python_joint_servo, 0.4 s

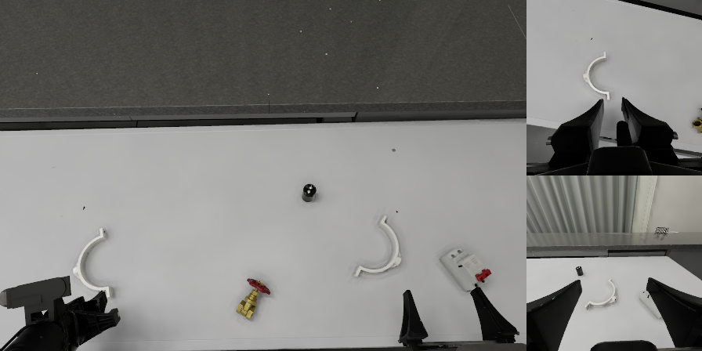R joints 2 2 1 -2 12 3, 185 -278 170, 97 3 -22, 3 -100 0, 100. L joints 0 44 -21 2 37 -14, 179 300 109, 54 8 -84, 20 -98 4, 30. Camera 143 -10 726, 41 2 -91, 1 -100 -2
right.servo_j([0.030, 0.031, 0.025, -0.026, 0.210, 0.055])
right.gripper.move(0.100)
left.servo_j([0.005, 0.771, -0.374, 0.036, 0.648, -0.242])
left.gripper.move(0.030)

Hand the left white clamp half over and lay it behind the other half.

left.servo_j([0.031, 1.046, -0.456, 0.038, 0.723, -0.293])
